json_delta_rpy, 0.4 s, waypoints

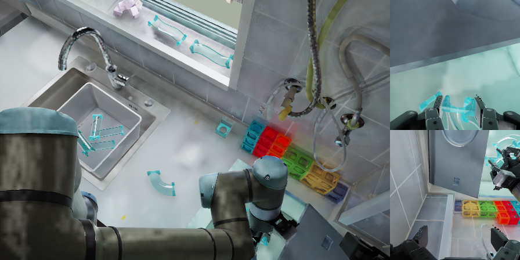R 377 -285 628, 48 -3 -87, 1 100 -3, 88. L 356 -143 285, -26 -27 -93, -93 33 17, 47. Camera 166 -47 1156, 39 27 -88, 56 -83 0

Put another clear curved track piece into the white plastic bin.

{"left": {"position": {"x": 0.0, "y": -0.5, "z": -4.7}, "rotation": {"roll": 0.1, "pitch": 0.0, "yaw": 0.0}, "grip": 0.08}}
